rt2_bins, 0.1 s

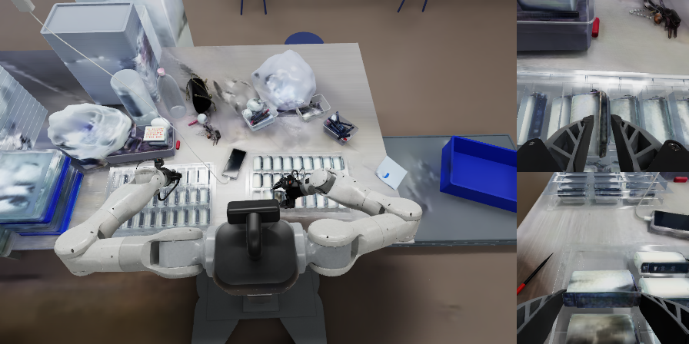R 313 -87 58, 3 77 -64, 100 -4 0, 72. L 417 374 97, 54 -6 -84, 2 -100 9, 18. Camera -164 -14 1232, 46 0 -89, -3 -100 -2

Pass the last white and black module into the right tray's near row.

0 128 128 123 128 128 128 152 128 128 125 128 128 128 195
